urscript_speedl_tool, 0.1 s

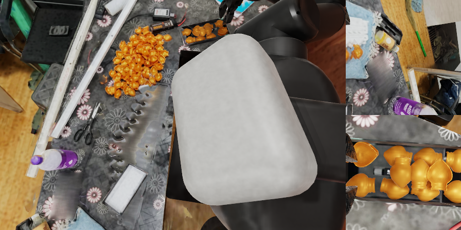R 249 830 682, -7 100 -2, -31 0 95, 34. L -270 648 -364, -70 57 43, 52 -1 85, 92. Camera 900, 0 97 23, 100 0 0

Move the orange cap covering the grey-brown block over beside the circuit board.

speedl(in_tool([0.007, 0.008, -0.006, 0.03, -0.10, 0.04]), a=5) # right
rq_move(164) # right
speedl(in_tool([0.000, 0.000, 0.000, 0.00, 0.00, 0.00]), a=5) # left
rq_move(0) # left
